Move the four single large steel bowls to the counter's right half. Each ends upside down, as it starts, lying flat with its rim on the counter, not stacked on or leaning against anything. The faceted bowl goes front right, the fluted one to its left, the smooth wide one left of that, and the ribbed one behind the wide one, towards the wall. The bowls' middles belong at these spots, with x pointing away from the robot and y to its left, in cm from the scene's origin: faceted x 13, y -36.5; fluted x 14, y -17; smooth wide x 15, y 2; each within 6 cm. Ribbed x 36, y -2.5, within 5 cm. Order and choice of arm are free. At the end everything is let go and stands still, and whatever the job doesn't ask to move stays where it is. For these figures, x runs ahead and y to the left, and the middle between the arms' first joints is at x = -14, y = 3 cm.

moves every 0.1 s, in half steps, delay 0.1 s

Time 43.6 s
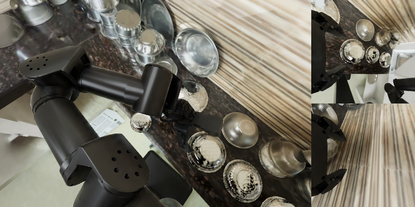C569 R667609235544524586589497455103e581641150 L546645265551581470449500414105e434579295

done
